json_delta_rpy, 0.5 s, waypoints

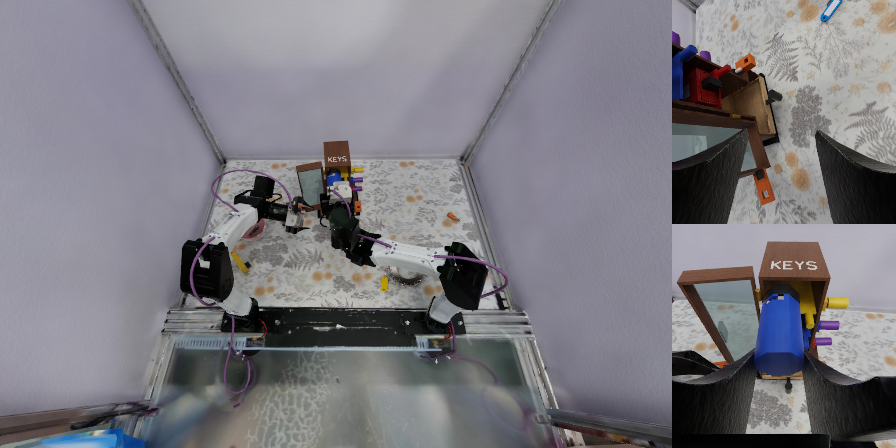R 336 19 280, 99 10 0, 10 -99 0, 46. L 323 114 164, 6 -91 -42, -85 17 -50, 69. Camera -173 -1 957, 51 2 -86, 1 -100 -2

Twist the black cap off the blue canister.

{"right": {"position": {"x": -14.0, "y": -11.8, "z": 2.2}, "rotation": {"roll": 0.3, "pitch": 0.0, "yaw": -1.3}, "grip": 0.00}, "left": {"position": {"x": 0.1, "y": 0.1, "z": -0.2}, "rotation": {"roll": 0.0, "pitch": 0.1, "yaw": 0.0}}}
